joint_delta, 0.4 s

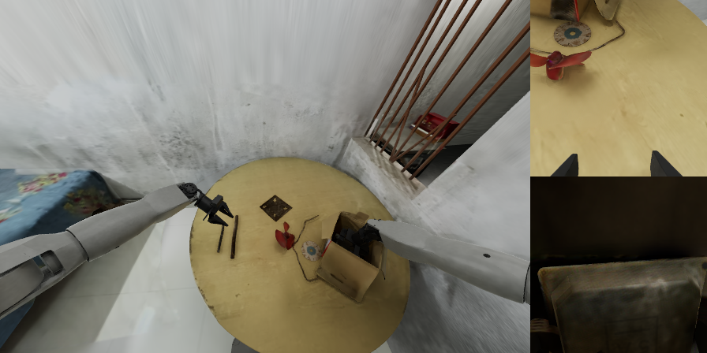R joints -49 -65 88 91 35 20 44, 492 -370 32, 10 13 -99, 55 82 16, 90. L joints 57 60 -79 -85 42 -15 77, 514 222 235, -32 -79 -53, -93 37 1, 43. Torso joints -240. Base. Camera 156 62 817, 74 0 -67, 0 -100 0

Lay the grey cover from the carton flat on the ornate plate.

R505505500492505500489501 L500500500500500500500501 B500500500
